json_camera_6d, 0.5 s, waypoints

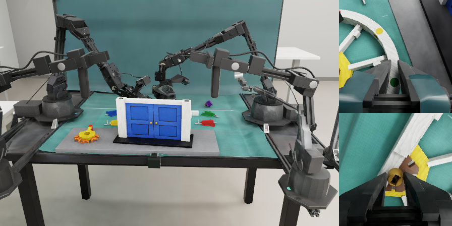R -27 -13 1274, 1 93 38, 48 33 -81, 22. L -57 23 1167, 78 63 -3, -32 35 -88, 8. Camera 477, 0 -93 -36
{"right": {"position": [-0.027, -0.013, 1.274], "rotation": [0.878, -0.185, 0.442, 0.479, 0.329, -0.814], "gripper": 0.022}, "left": {"position": [-0.057, 0.023, 1.167], "rotation": [0.545, -0.695, -0.469, -0.317, 0.347, -0.883], "gripper": 0.008}}

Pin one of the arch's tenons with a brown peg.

{"right": {"position": [-0.027, -0.014, 1.272], "rotation": [0.877, -0.183, 0.444, 0.480, 0.328, -0.813], "gripper": 0.042}, "left": {"position": [-0.063, 0.032, 1.173], "rotation": [0.573, -0.670, -0.472, -0.317, 0.350, -0.881], "gripper": 0.007}}
